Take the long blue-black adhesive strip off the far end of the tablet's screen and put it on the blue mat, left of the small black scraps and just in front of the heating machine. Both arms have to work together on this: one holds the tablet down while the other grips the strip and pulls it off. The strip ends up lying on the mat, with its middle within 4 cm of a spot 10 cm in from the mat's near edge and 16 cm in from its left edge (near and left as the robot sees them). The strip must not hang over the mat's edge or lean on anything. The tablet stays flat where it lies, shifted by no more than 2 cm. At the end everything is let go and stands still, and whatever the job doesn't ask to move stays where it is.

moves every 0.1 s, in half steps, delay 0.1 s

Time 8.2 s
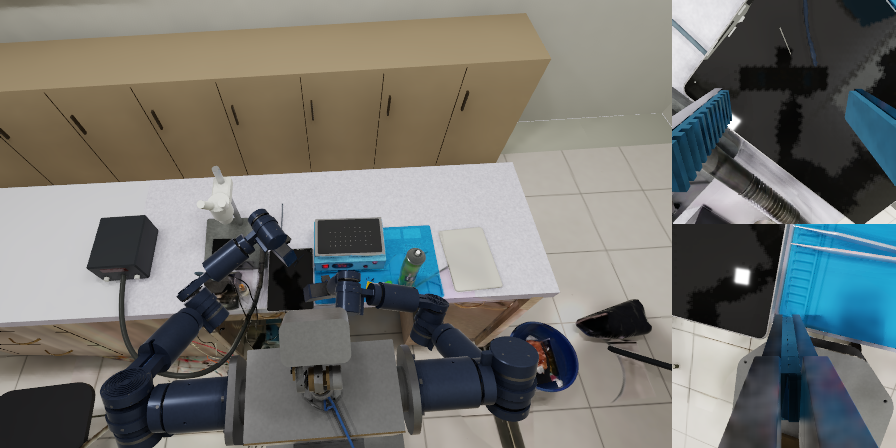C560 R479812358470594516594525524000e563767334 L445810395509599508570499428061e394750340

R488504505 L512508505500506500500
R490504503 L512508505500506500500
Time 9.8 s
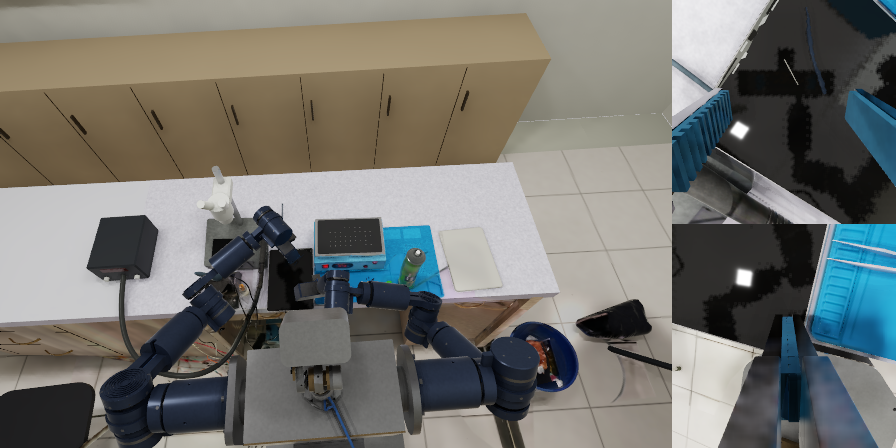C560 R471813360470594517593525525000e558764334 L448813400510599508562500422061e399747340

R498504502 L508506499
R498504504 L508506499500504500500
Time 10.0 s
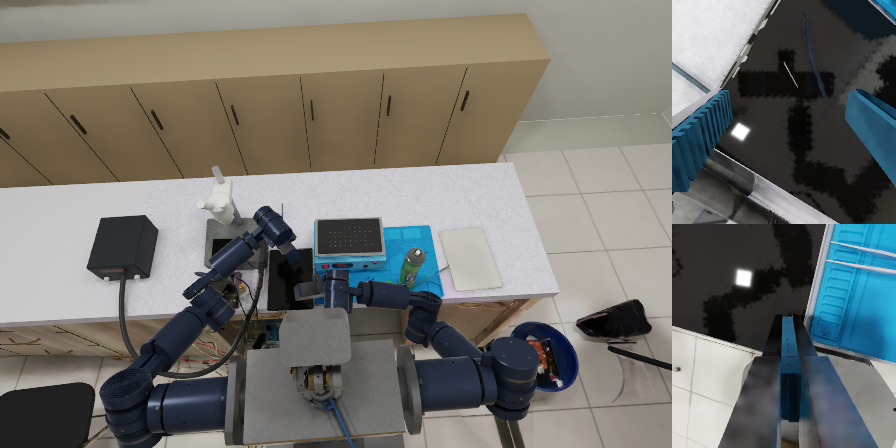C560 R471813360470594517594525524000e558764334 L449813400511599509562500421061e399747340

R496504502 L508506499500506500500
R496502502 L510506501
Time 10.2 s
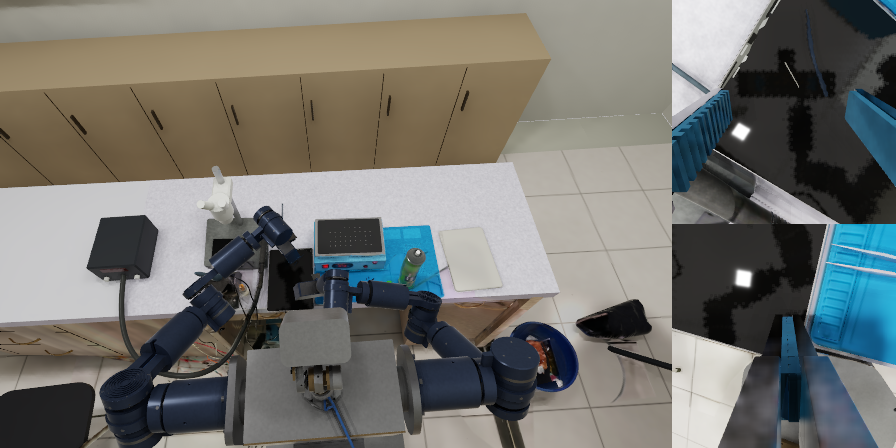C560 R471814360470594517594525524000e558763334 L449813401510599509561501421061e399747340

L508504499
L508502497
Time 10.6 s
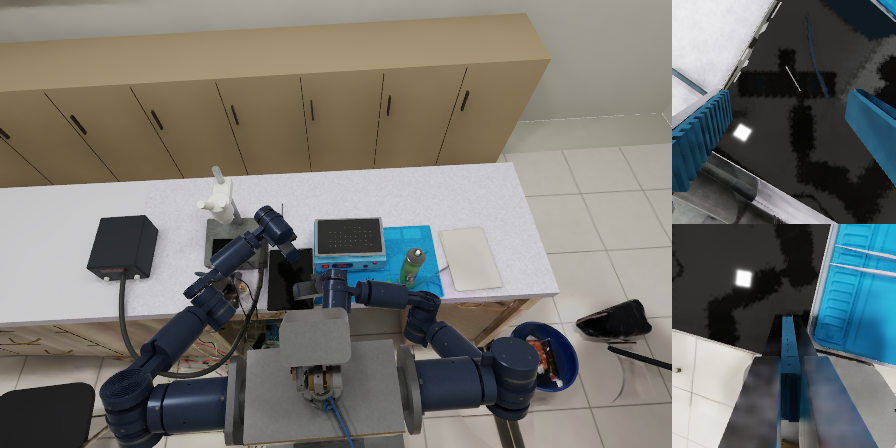C560 R470814360470594517594525524000e557763334 L449813401510599509560501420061e399746340

L506504497
L506504497
L504502496
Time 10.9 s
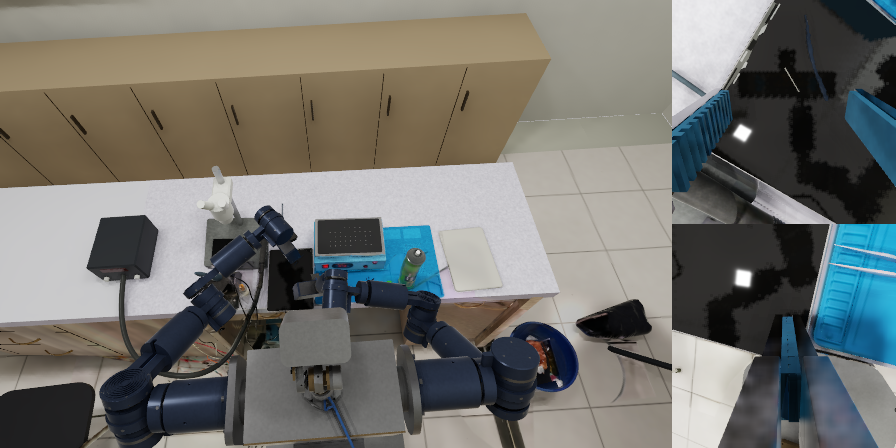C560 R470814360471594517594525524000e557763334 L450813401511599509560501420061e400746340

hold
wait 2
R492506501 L510506501500502500469
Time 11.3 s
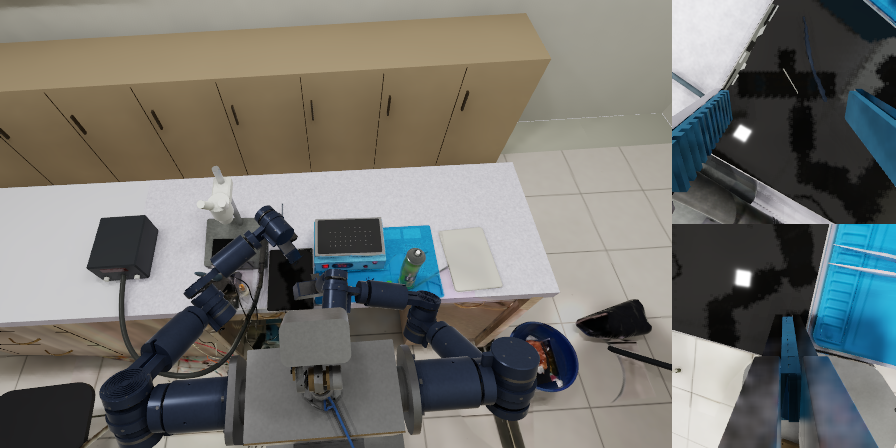C560 R471814360471594517594525524000e557763334 L450813401511599509560501420061e400746340

R484512503 L520510500500502500469
R488508503 L514506499500502500485
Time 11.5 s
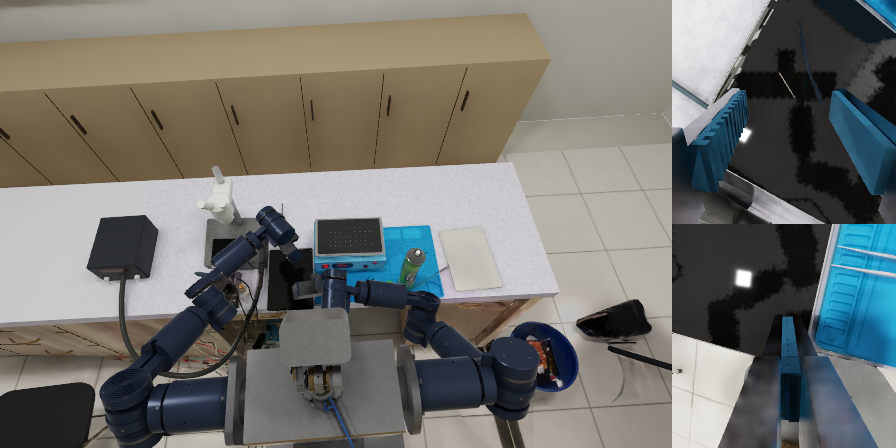C560 R469815361470594516594525523000e556763334 L451814401511599508559500419038e401746340

R490506503 L512506499
R488508503 L514508501
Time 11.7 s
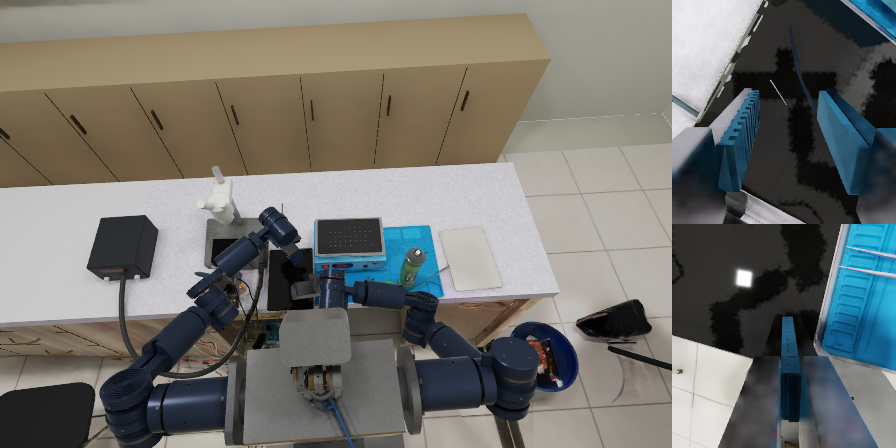C560 R468816361470594516594526523000e555763334 L453815400511599508558500419030e402746340

R486508503 L516510499
R488508503 L514508499
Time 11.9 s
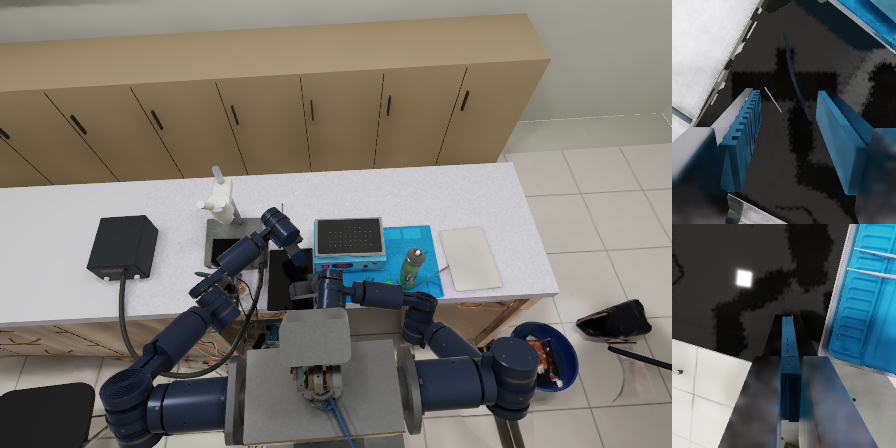C560 R467817361470594516594526523000e554762333 L455816400511599508558500419030e404745340

R490508503 L512508501
R492508501 L508510501
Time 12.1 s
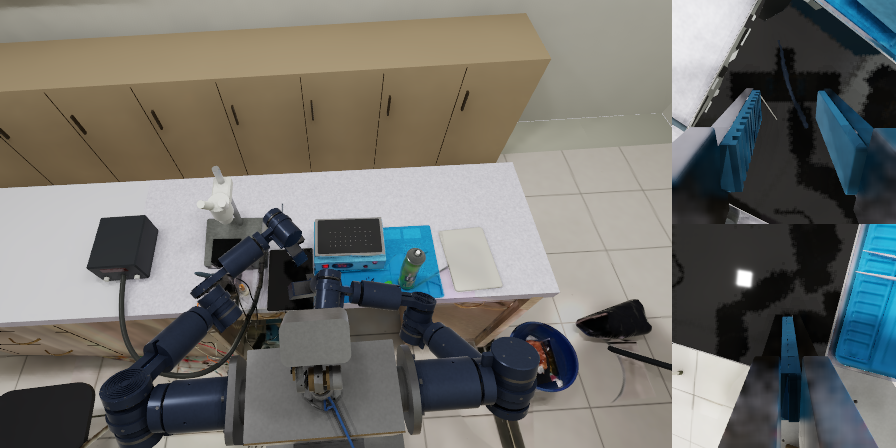C560 R466818362470594516594526523000e553762333 L456817400511599508558500419030e405745340

R492506501 L506510501
R492506501 L504510500
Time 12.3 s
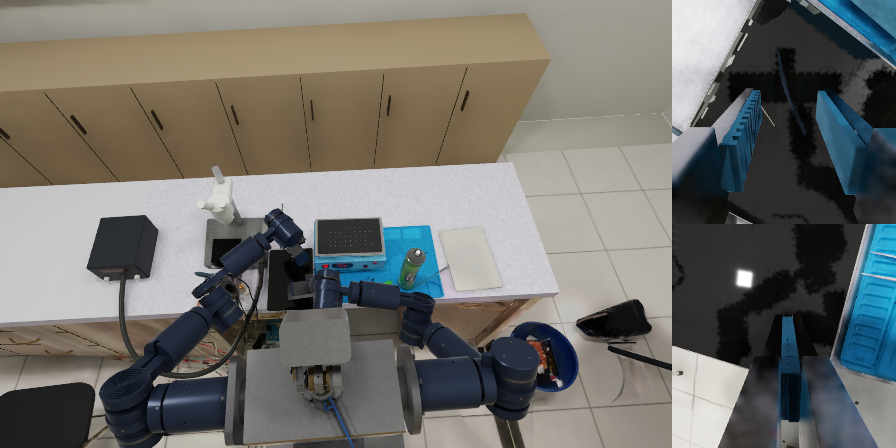C560 R465818362470594516594526523000e553762333 L457818400511599508558500419030e406745340

R494506501 L504510498
R496506502 L504508498
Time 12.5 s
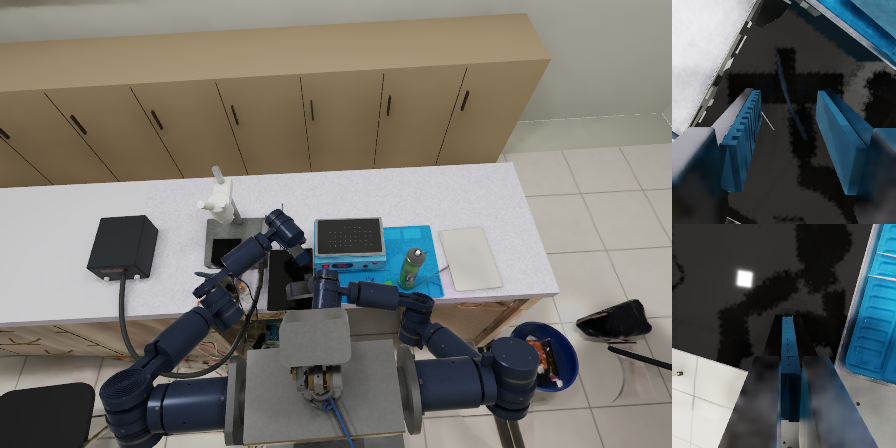C560 R464819362470594516594526523000e552762332 L457819401511599508558500419030e407745340

R496506502e501492506 L502506500
R496506502e501492508 L502508500
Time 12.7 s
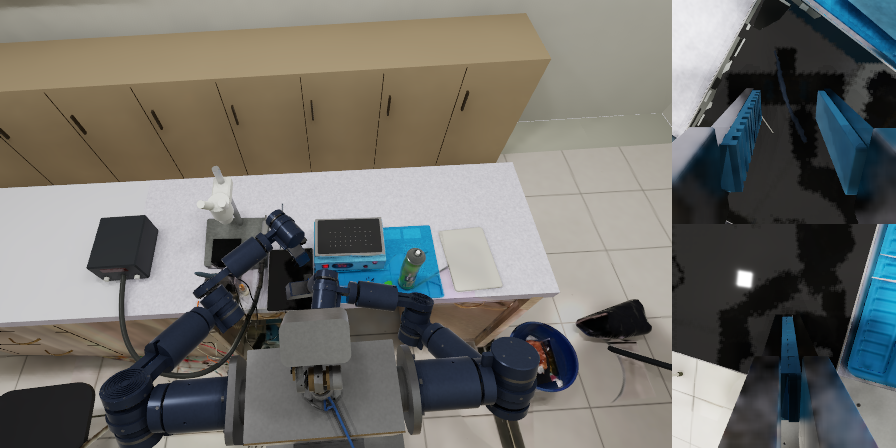C560 R463819362470594516594526524000e552761332 L457819401511599508558500419030e407745339

R494502501 L502508500
R496504502 L502506500
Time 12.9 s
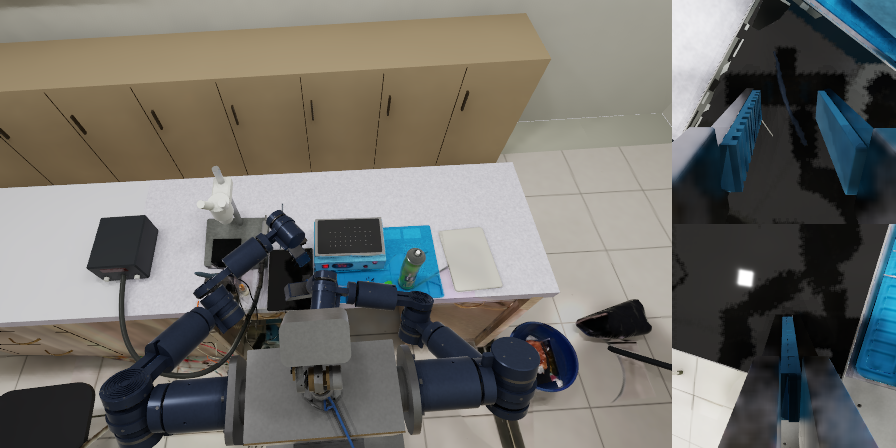C560 R463820362470594516594526524000e551761333 L458820401511599508558500419029e407745339

R496504500 L502504500
hold
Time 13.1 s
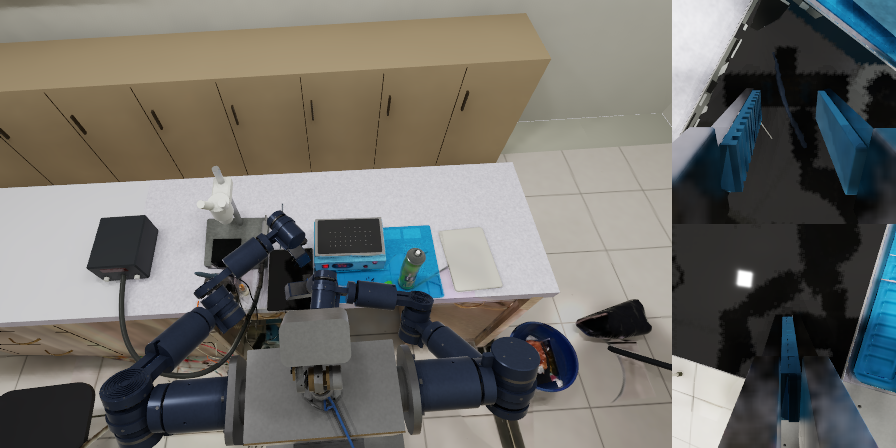C560 R463821363470594516594525523000e551760333 L458821401511599508558500419029e407745339

R498502500 L500504500
R498502502 L500506500
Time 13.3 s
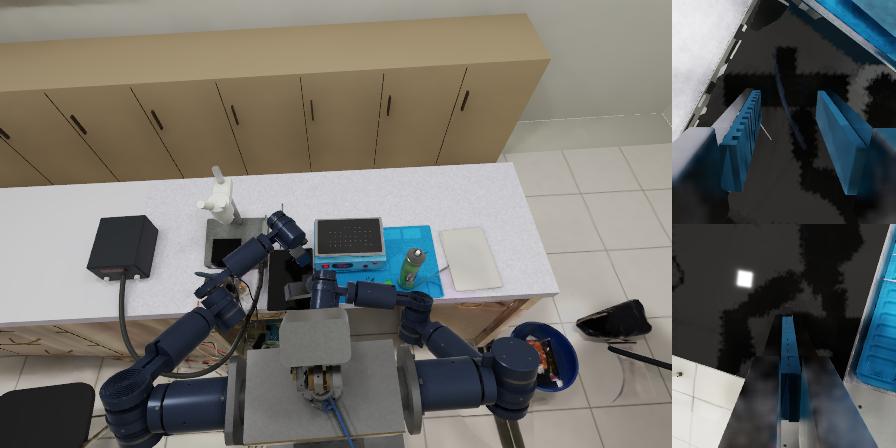C560 R462821363470594516594525523000e551760333 L458821401511599508558500419029e408745339

R498504502 L500504500
R498504500 L500504500
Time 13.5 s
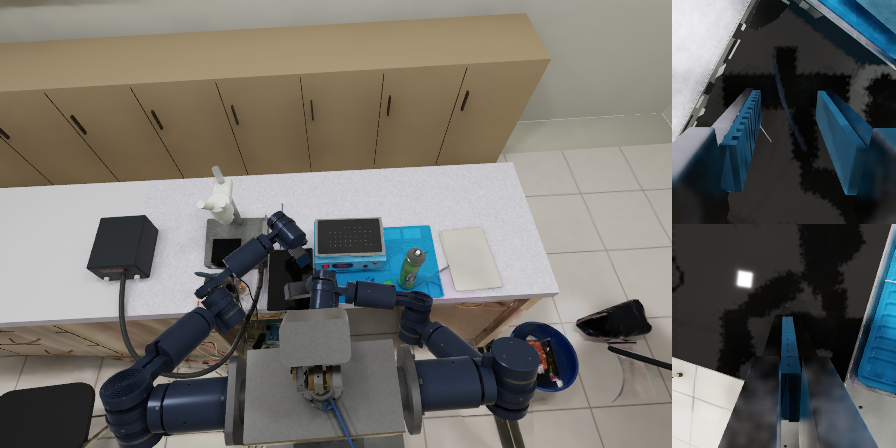C560 R462821363470594516594526523000e551760333 L458822401511599508558500419029e408745339

R498504500 L500506500
L500506500
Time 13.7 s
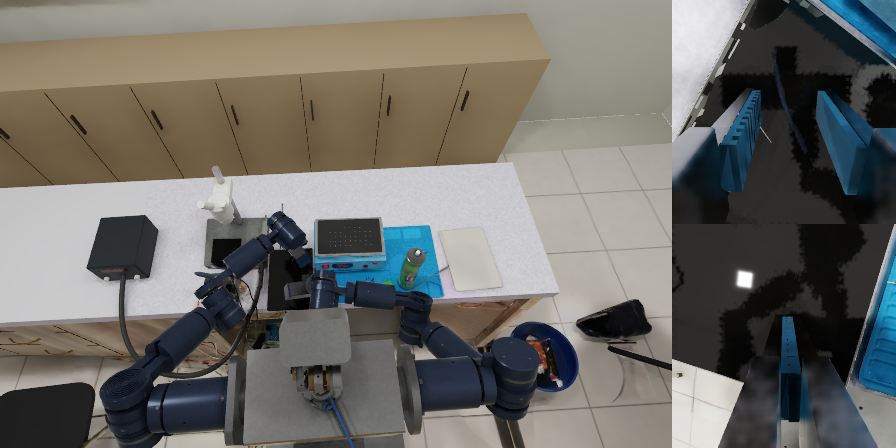C560 R462821363470594516594525523000e551760333 L458822401511599508558500419029e408745339

R498504502 L500504500
R498504502 L502504500
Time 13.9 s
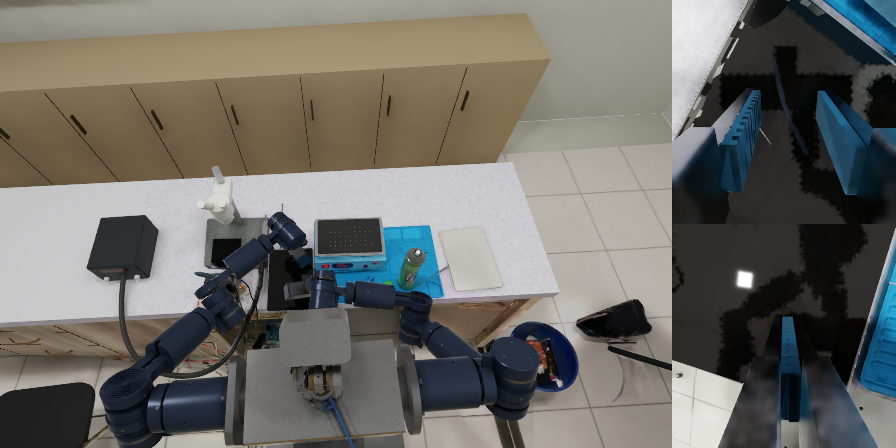C560 R462822363470594517594525523000e551760333 L458823401511599508558500419029e408745339

R498504500 L502504500
hold
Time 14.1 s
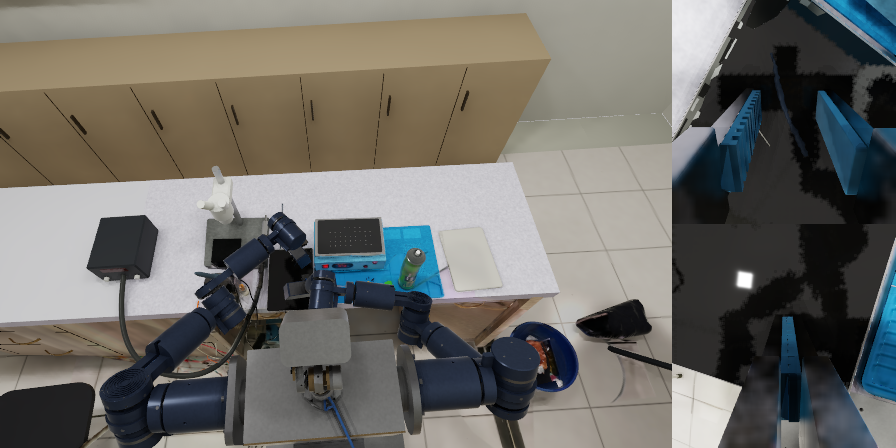C560 R462822363470594517594525523000e550760333 L458823401511599508558500419029e408745339

hold
Re505494507
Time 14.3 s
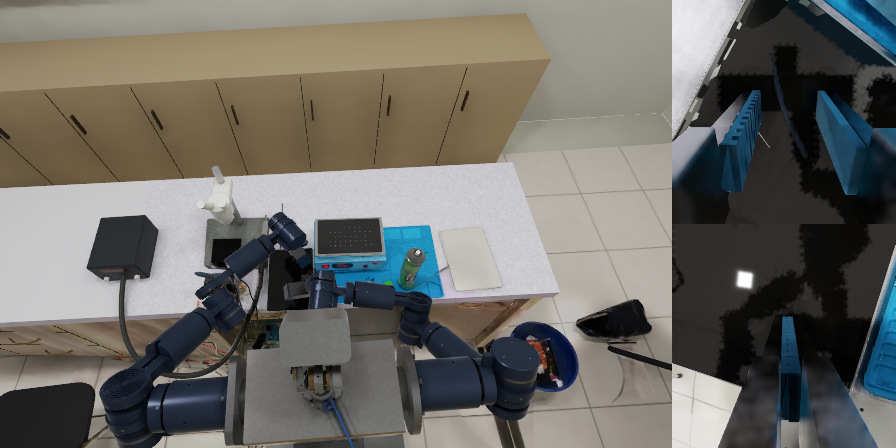C560 R461822363470594517594525523000e550760332 L458823401511599508558500419029e408745339

Re505494507
hold
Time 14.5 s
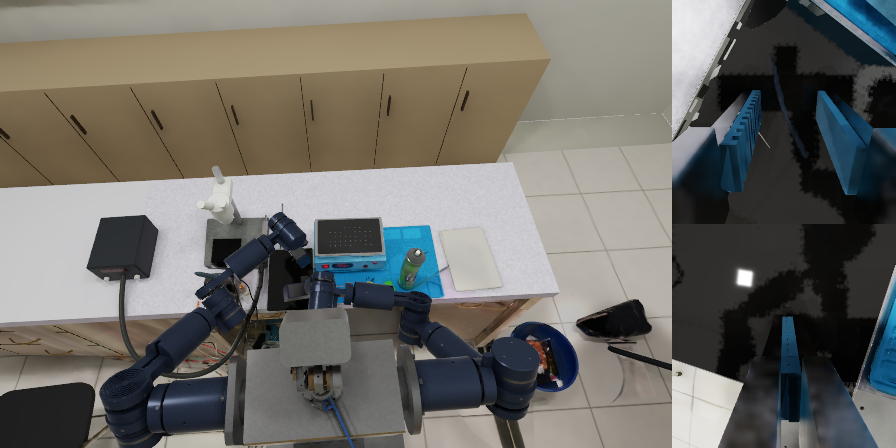C560 R461823362470594516594525524000e550760333 L458823401511599508558500419029e408745339

hold
hold
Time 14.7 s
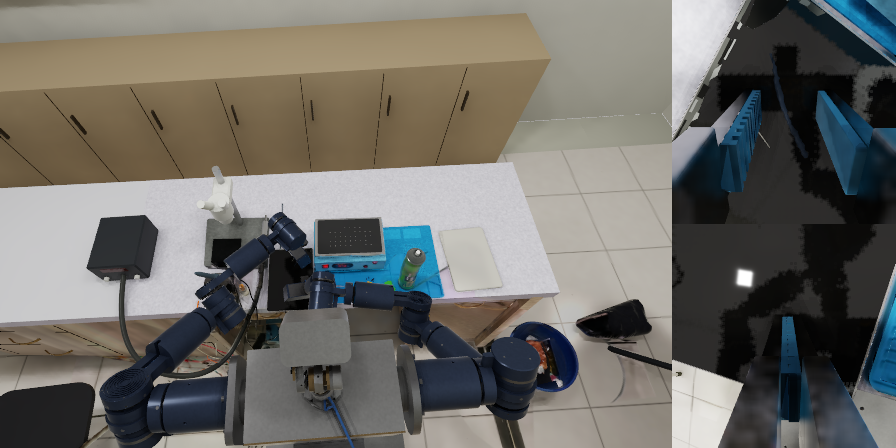C560 R461823362470594516594525524000e550760333 L458823401511599508558500419029e408745339

R500502500
R500504500
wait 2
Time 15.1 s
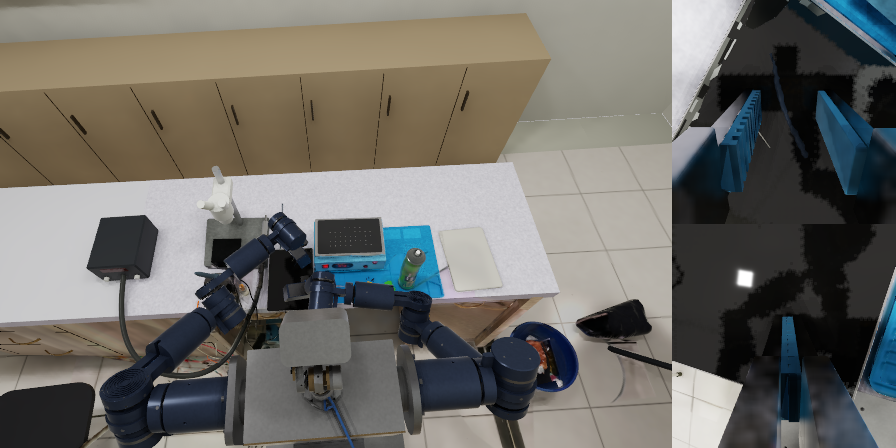C560 R461823362470594516594526524000e550760333 L458823401511599508558500419029e408745339

R500502500
L498502500
R500502500 L496504500
R500502500 L496504500
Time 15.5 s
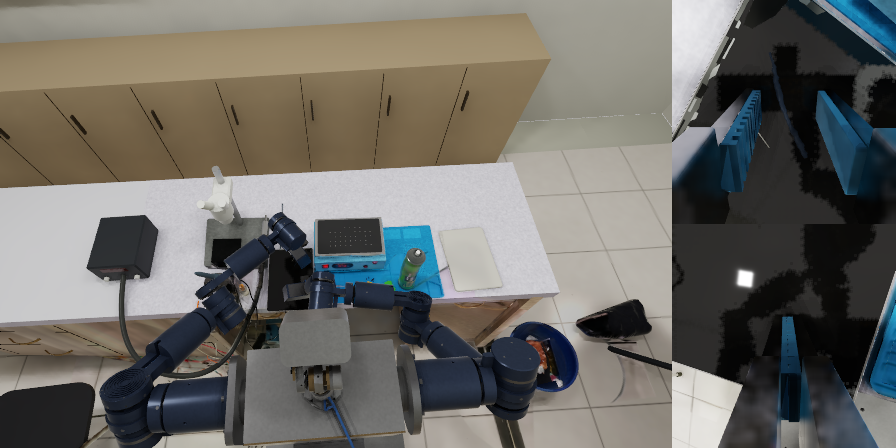C560 R461823362470594516594526524000e550760333 L458824401511599508558500419029e408745339

R500502500 L496504502
R500502500 L498504502
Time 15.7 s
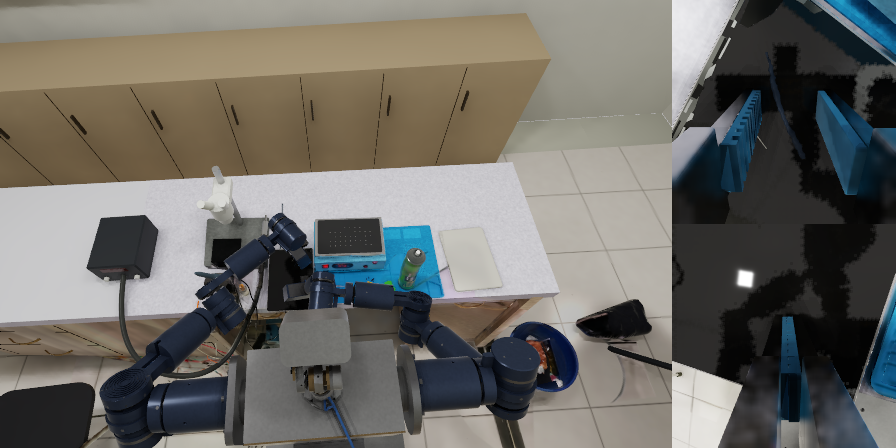C560 R461823362470594516594526524000e550760333 L458824401511599508558500419029e408745339

R500504500 L500504500
R500504500
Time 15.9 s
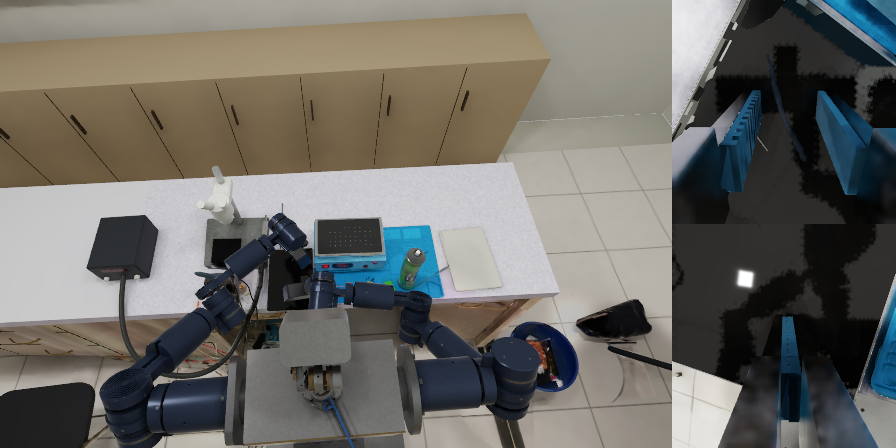C560 R461823362470594516594526524000e550760333 L458824401512599508558500418029e408745339

R500504500 L500504500
R500504500
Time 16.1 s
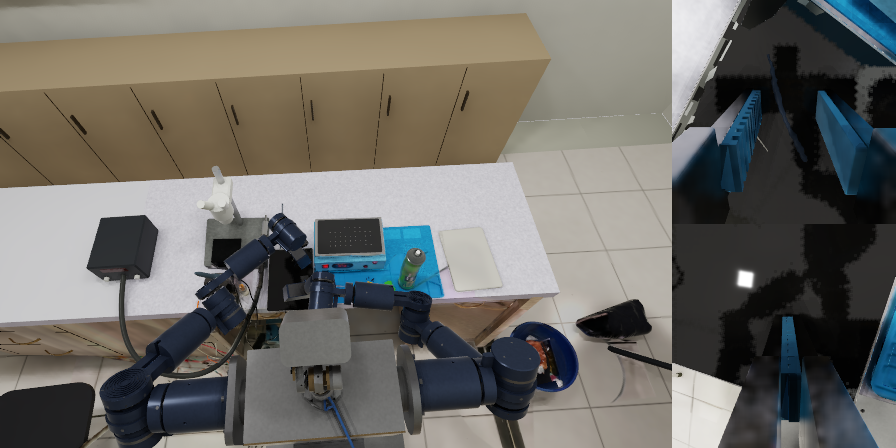C560 R461823363470594516594526524000e550760333 L458824401512599508558500419029e408745339

R500504500
hold
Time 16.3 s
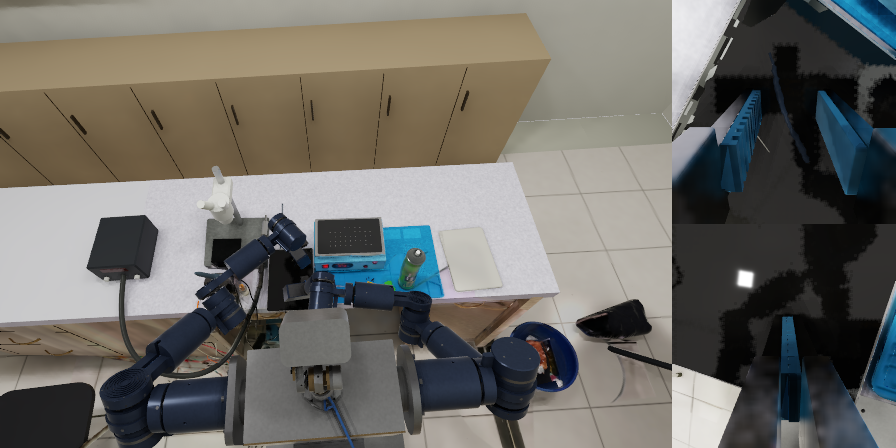C560 R461823362470594516594526524000e550760333 L458825401511599508558500419029e408746339

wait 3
R500502500
R500504500
R500504500
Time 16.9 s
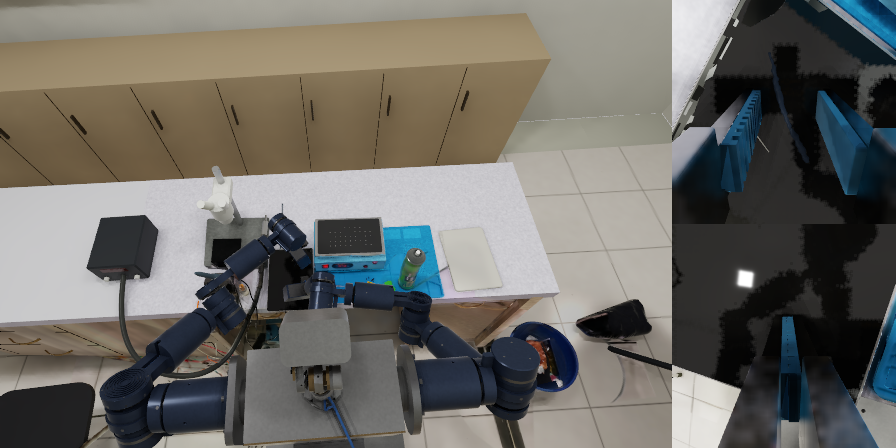C560 R461824362470594516594526524000e550760333 L458825401511599508558500419029e408746339

R500504500
hold
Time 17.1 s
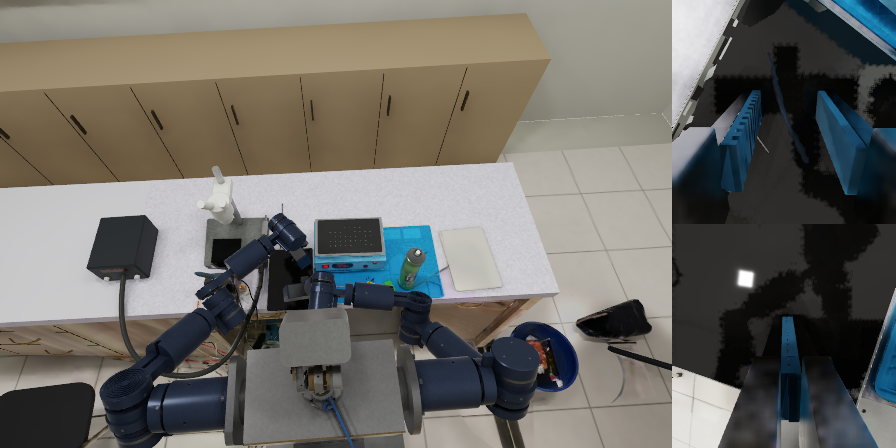C560 R461824362470594516594526524000e550760333 L458825401511599508558500419029e408746339

hold
hold
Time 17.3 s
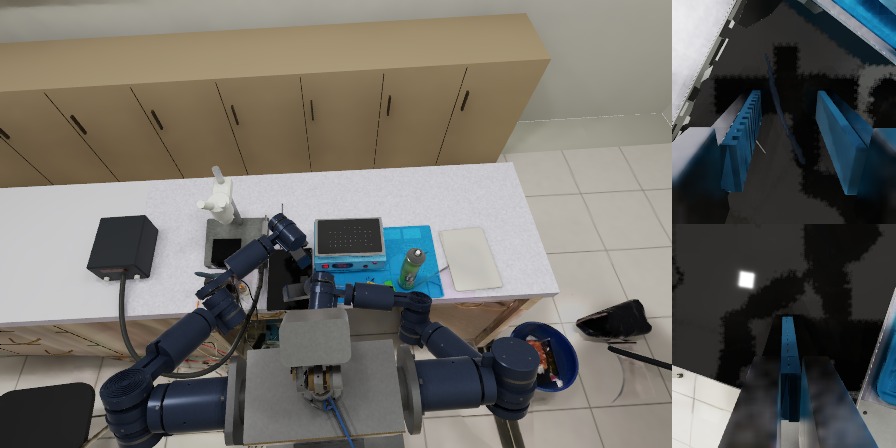C560 R460824363469594517593526524000e550760332 L458825401511599508558500419029e408746339

hold
L500500500500502500476
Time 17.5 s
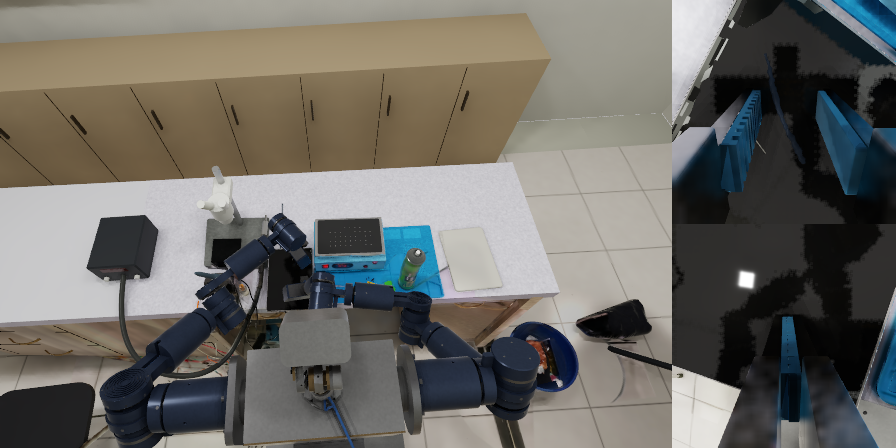C560 R460824363469594517593526524000e550760332 L458825401511599508558500419029e408746339

L500500500500502500476
L500500500500500500493
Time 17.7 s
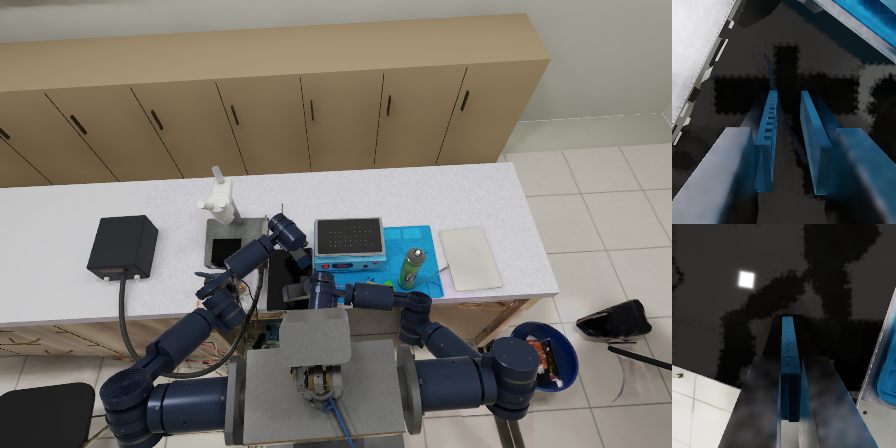C560 R460824363469594517593526524000e550760332 L458825401511599508557500418009e408746339

hold
hold
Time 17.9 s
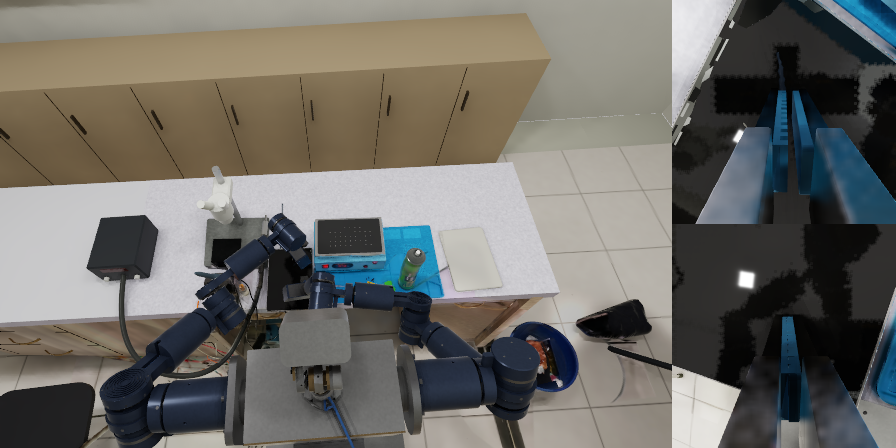C560 R460824363469594517593526524000e550760332 L458825401511599508557500418004e408746339

hold
L500496500
L500490500
L502482496
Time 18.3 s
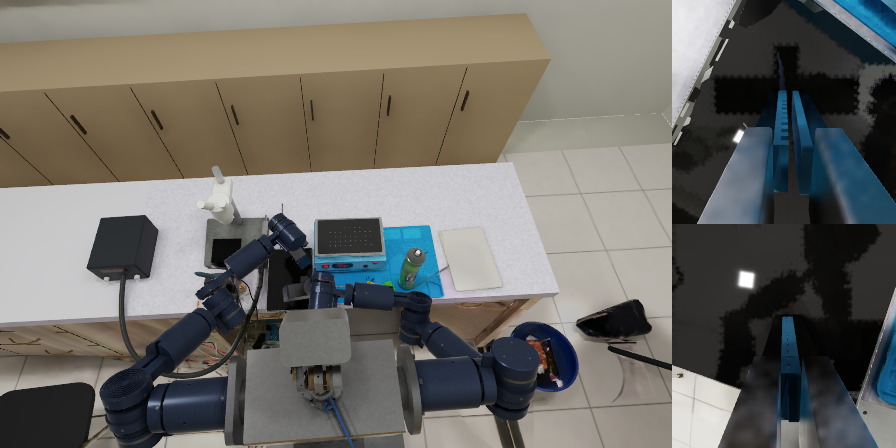C560 R460824363469594517593526524000e550760332 L458825401511599508557500418004e408746339

L505478492
L505478490
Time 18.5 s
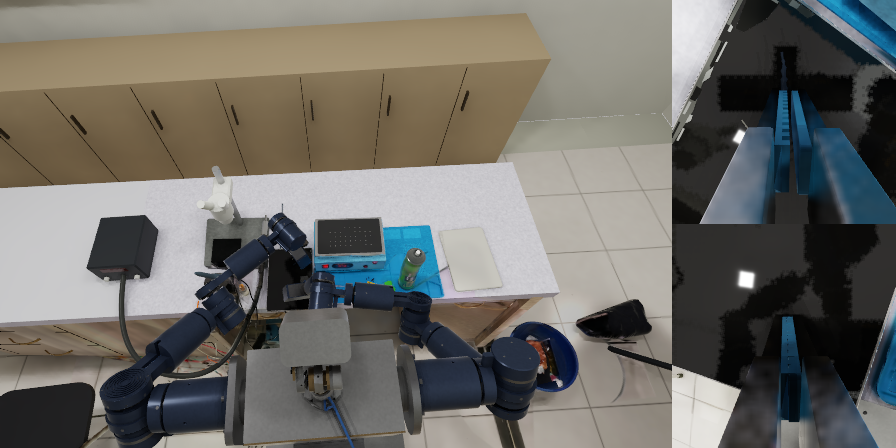C560 R460824363469594517593526524000e550760332 L458822400511599508557500418003e408746339

L507478489
L507482489
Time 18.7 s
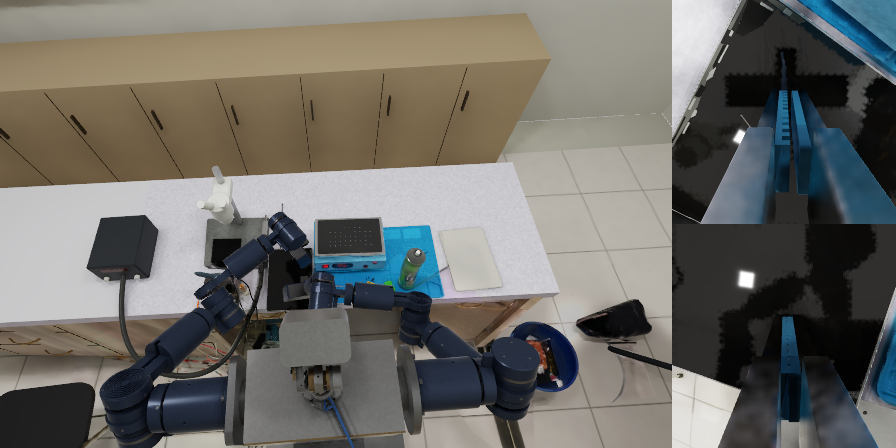C560 R460824363469594517593526524000e550760332 L459820400511599509557501418003e407746339

L505492494
L500498498
